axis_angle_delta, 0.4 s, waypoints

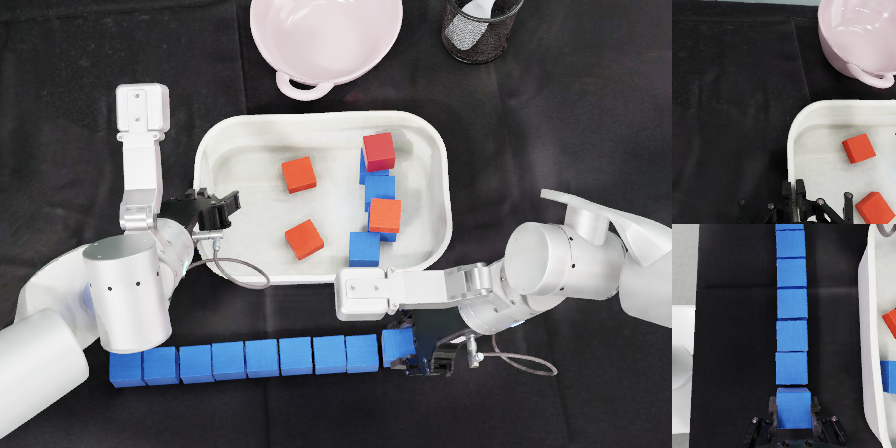R 358 -62 43, -1 47 -88, 100 1 0, 29. L 515 139 67, 64 -14 -76, -4 -99 15, 4. Camera 91 22 1110, 35 -2 -94, -6 -100 0

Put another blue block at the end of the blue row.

right position: 0.0 0.2 -1.1; rotation: -0.09 -0.76 0.64 0.2; gripper: 4.5
left position: 0.0 0.0 0.0; rotation: 0.10 -0.54 -0.84 0.1; gripper: 0.0
